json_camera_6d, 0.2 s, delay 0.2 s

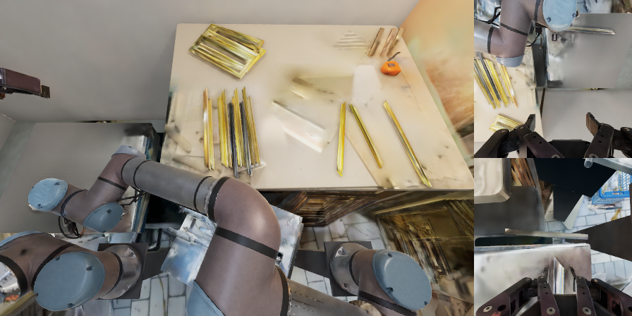R -449 206 758, -1 39 92, -5 92 -39, 39. L -445 -137 423, -2 -6 100, -100 1 -2, 88. Camera 764, 1 -40 -92
{"right": {"position": [-0.449, 0.206, 0.758], "rotation": [0.999, 0.044, -0.012, -0.045, 0.918, -0.395], "gripper": 0.039}, "left": {"position": [-0.445, -0.137, 0.423], "rotation": [0.005, 0.998, 0.064, -1.000, 0.006, -0.016], "gripper": 0.088}}

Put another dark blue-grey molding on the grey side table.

{"right": {"position": [-0.428, 0.165, 0.709], "rotation": [0.999, 0.047, -0.005, -0.045, 0.918, -0.395], "gripper": 0.045}, "left": {"position": [-0.445, -0.137, 0.423], "rotation": [0.005, 0.998, 0.064, -1.000, 0.006, -0.016], "gripper": 0.088}}
